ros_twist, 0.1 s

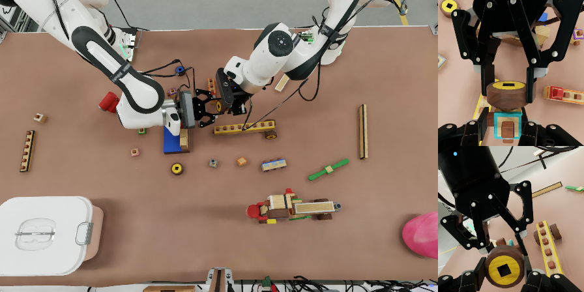R 388 17 181, -29 90 -32, 86 10 -49, 52. L 383 51 168, -5 -34 -94, -96 -25 14, 43. Camera 830 28 933, -35 -2 -94, 0 100 -2

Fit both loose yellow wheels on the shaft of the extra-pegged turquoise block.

right_twist: {linear: {x: -0.040, y: 0.040, z: -0.005}, angular: {x: 0.03, y: 0.01, z: 0.05}}
right_gripper: {position: 0.013}
left_twist: {linear: {x: 0.010, y: -0.034, z: 0.027}, angular: {x: 0.00, y: 0.00, z: 0.00}}
left_gripper: {position: 0.002}
